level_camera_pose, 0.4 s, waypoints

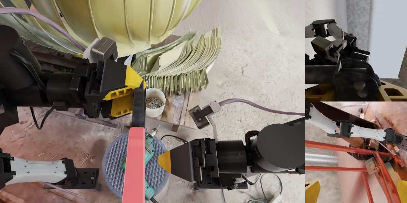R 44 371 85, -94 33 6, 34 89 30, 88. L -18 253 162, 100 3 0, 3 -100 1, 34. Camera 835, 2 87 50, 100 -2 0
R511593271406533506534589530088 L495563291600503500503400501034

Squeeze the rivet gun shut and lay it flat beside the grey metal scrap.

R516563274400506500506600506093 L495563290600503500503400501000
